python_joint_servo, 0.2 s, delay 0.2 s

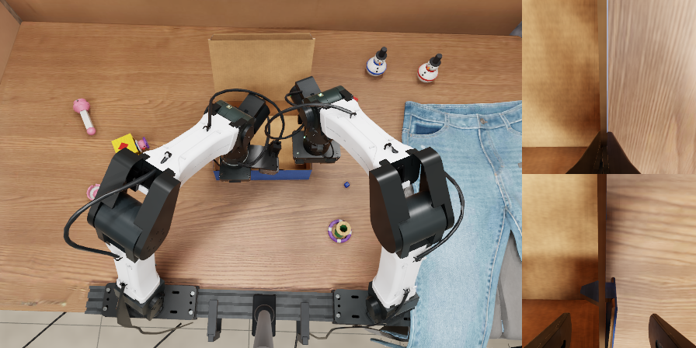R joints 25 114 82 -60 -1 22, 329 -103 65, -2 0 -100, 4 -100 0, 44. L joints -30 111 76 -56 0 57, 296 74 59, -2 1 -100, -100 -3 2, 2. Camera -8 6 910, 33 1 -94, 3 -100 0
right.servo_j([0.434, 1.982, 1.429, -1.039, -0.009, 0.375])
right.gripper.move(0.044)
left.servo_j([-0.523, 1.946, 1.330, -0.983, 0.003, 1.000])
left.gripper.move(0.002)

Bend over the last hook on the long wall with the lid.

right.servo_j([0.438, 1.950, 1.471, -1.103, -0.001, 0.384])
left.servo_j([-0.516, 1.975, 1.332, -0.979, 0.015, 1.008])
left.gripper.move(0.000)
